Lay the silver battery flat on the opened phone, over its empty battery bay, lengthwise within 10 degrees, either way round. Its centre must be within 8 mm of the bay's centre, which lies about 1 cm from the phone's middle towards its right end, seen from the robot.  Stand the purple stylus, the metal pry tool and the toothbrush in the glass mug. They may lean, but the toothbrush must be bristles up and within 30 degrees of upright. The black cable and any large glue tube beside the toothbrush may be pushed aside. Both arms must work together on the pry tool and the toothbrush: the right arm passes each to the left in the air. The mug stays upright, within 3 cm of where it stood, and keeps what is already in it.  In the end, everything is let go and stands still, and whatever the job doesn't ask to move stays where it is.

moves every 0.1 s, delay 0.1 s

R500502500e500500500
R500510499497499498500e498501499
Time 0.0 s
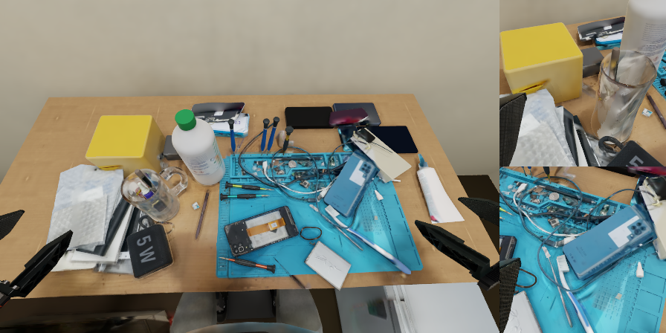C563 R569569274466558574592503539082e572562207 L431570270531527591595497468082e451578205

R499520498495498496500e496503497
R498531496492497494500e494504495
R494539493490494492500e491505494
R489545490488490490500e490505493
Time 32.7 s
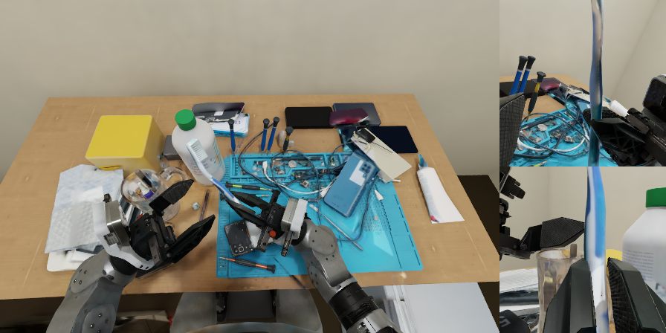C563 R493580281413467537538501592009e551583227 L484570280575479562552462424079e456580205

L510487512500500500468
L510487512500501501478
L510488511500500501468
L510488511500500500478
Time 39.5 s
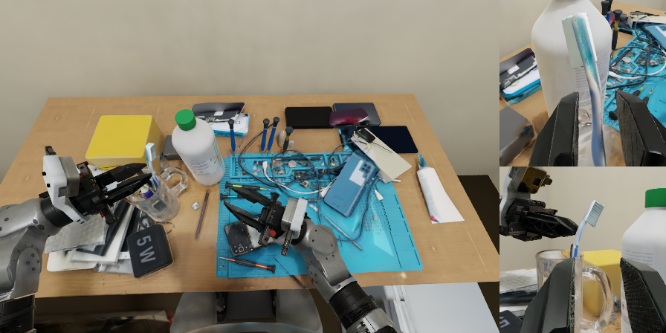C563 R493580281413467537539501592023e551583227 L458578294578516561562498421020e436574221

L496494494
L489487489
L481480485
L478475484
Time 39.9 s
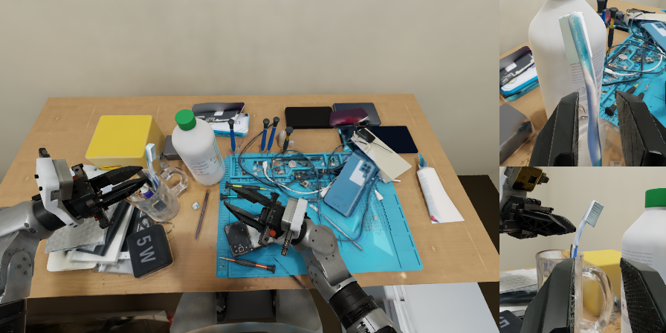C563 R493580281413467537539501592023e551583227 L455576291578518560561498421020e435572219

L474473482
L472471481
L480479487
L489488494e494490494
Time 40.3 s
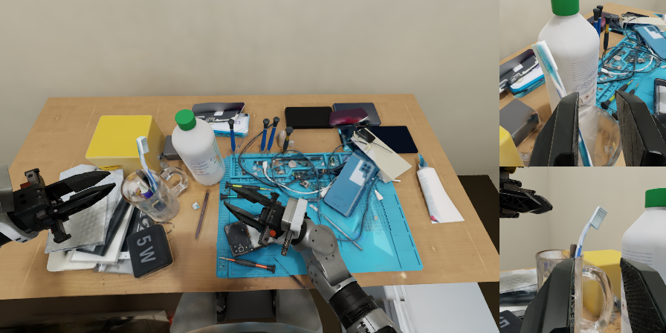C563 R493580281413467537539501592023e551583227 L448569286579518559560499420020e432568216

L496495499e497494496
L498497500
L499498500
L499498500
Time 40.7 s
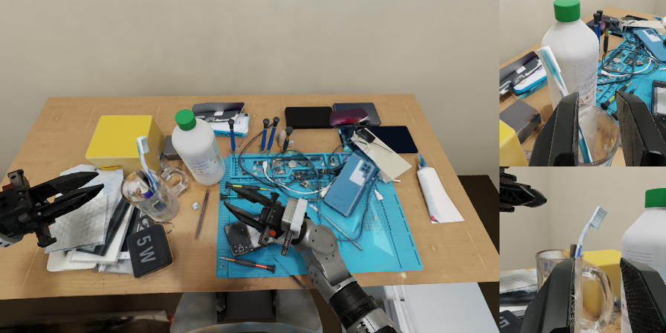C563 R493580281413467537539501592023e551583227 L447567285579517559560499420020e431566215

L498499500
hold
hold
hold
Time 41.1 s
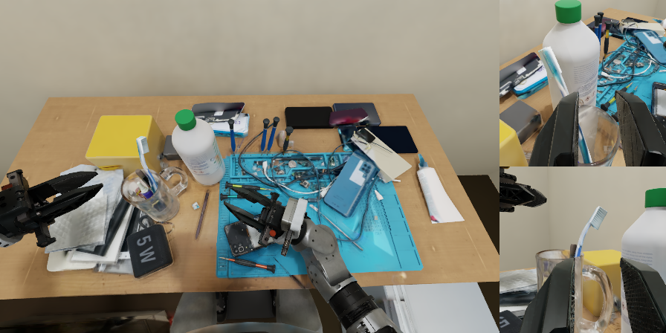C563 R493580281413467537539501592023e551583227 L447567285579516560561498421020e431566215

hold
R503503500499501499500e502499499
R511511502495502496500e507497496
R523522505490505491500e515494491
R537532507485509487500e523490486
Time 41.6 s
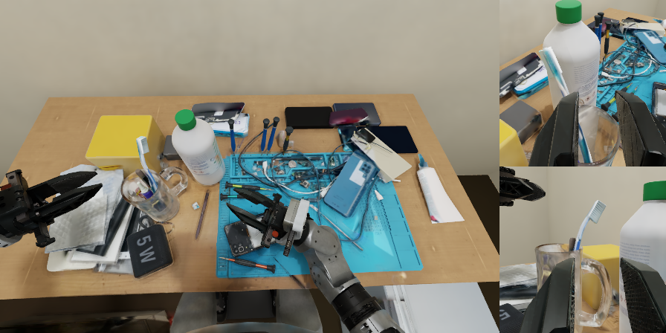C563 R495583281412471538539503592023e553582226 L446567285578516560561498421020e431566215

R549539506482511482500e529484483
R560543502479513479500e534478481
R568543498477513475500e536472480
R574540493476514473500e536465481
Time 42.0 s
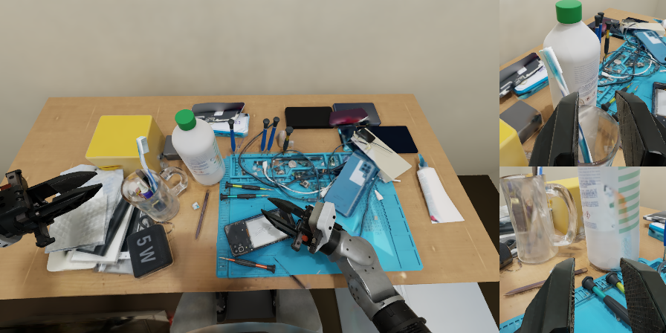C563 R512597282415503552552511585023e563575220 L446567285578516560561498421020e431566215

R576535489476513471500e534460485
R576529485476511470500e532456489
R573521482477508469500e528454495
R568514481479506469500e524453500
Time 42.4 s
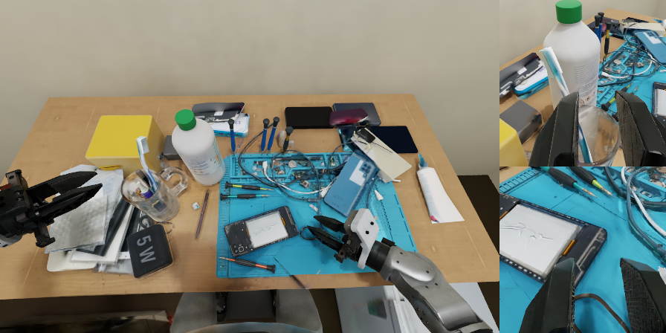C563 R538610276431548554566513574023e575561215 L446567285578516560561498421020e431566215

R560508481481504470500e519455505
R552504483483502473500e514459509
R543501485485500476500e510465511
R535499488488500480500e506471511
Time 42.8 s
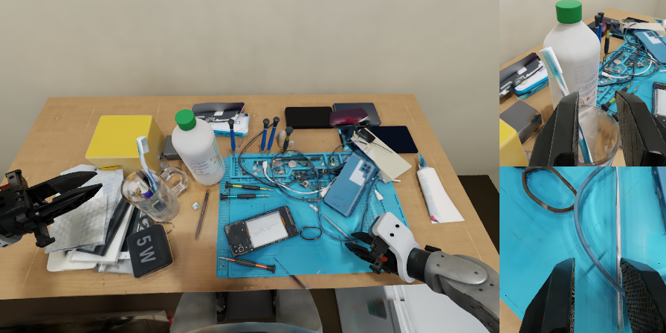C563 R559614267457582537571505571023e582545217 L446567285578516560561498421020e431566215

R527498492491499484500e504478510
R519498497495500489500e502487507
R512498501499501494500e501494503
R509498502500501497500
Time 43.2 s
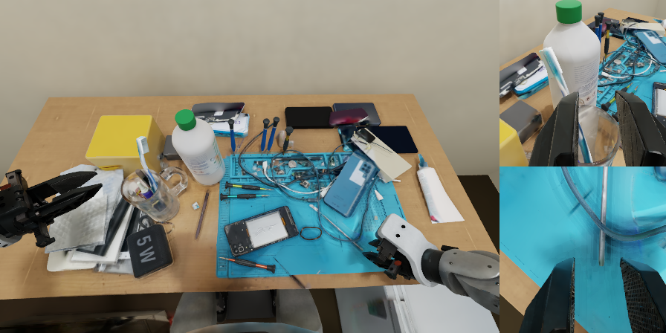C563 R564613265467590529570502572023e584539220 L446567285578516560561498421020e431566215

R508499503
R507499503
R507499503
R507500501
